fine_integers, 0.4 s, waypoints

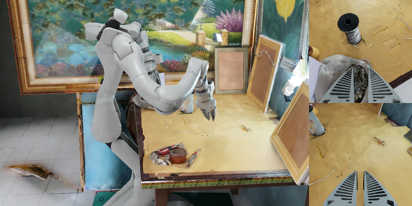R 324 -66 123, 36 42 -84, 79 -61 4, 18. L 98 402 163, 32 -10 -94, -52 -85 -8, 38. Base. Camera -171 -1703 823, 11 93 -34, 99 -12 0
32439,-6616,12258,-25180,-12552,-7770,1790,9797,40152,16331,29655,-8488,5378,3844,0,0,0

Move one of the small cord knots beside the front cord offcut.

33024,-4993,10119,-24902,-15800,-4542,1787,6256,43856,14031,29558,-11816,1362,3940,-5,2,1
